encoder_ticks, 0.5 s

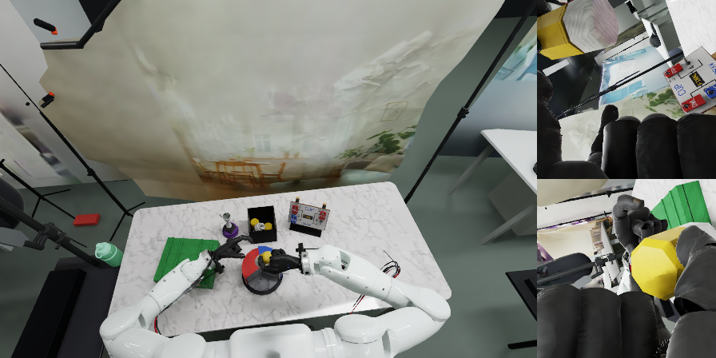R joints -59 -24 41 -132 -103 -18 -25, 337 -12 329, 48 47 -74, 16 -88 -45, 42, tips -2 -109 204, -2 -166 202, -9 -122 125, 3 -126 100, 12 -120 79. L joints 45 -31 -10 -92 -39 -45 -6, 384 66 286, -43 -87 25, 85 -48 -20, 62, tips -41 102 221, -32 175 205, -22 124 120, -8 125 110, 5 126 101. Camera -46 -7 1296, 62 -4 -78, -10 -99 -3
1372,1778,2518,545,882,1838,1760,42,-2,-109,204,-2,-166,202,-9,-122,125,3,-126,100,12,-120,79,2558,1692,1938,999,1608,1541,1974,62,-41,102,221,-32,175,205,-22,124,120,-8,125,110,5,126,101

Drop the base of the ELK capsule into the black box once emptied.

1360,1822,2561,546,922,1918,1687,29,-2,-109,204,-2,-166,202,-9,-122,125,3,-126,100,12,-120,79,2572,1692,1942,981,1570,1527,1966,65,-41,103,221,-32,175,205,-22,124,120,-8,125,110,5,126,101
